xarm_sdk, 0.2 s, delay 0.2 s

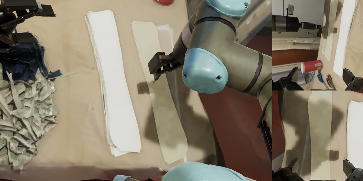R 376 -312 97, 0 0 -100, -10 99 0, 88. L 422 0 225, 29 -86 -42, -11 40 -91, 87. Camera 3 2 858, 39 -25 -89, -10 -97 23
right.set_servo_cartesian([375.6, -311.5, 96.7, 179.9, 0.2, -174.1])
right.set_gripper_position(850)
left.set_servo_cartesian([421.9, 0.4, 225.1, -114.7, 1.2, -161.7])
left.set_gripper_position(848)

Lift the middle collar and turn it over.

right.set_servo_cartesian([375.6, -311.5, 96.8, 179.9, 0.1, -174.2])
left.set_servo_cartesian([419.4, -0.3, 228.4, -110.9, 0.6, -161.2])
left.set_gripper_position(850)
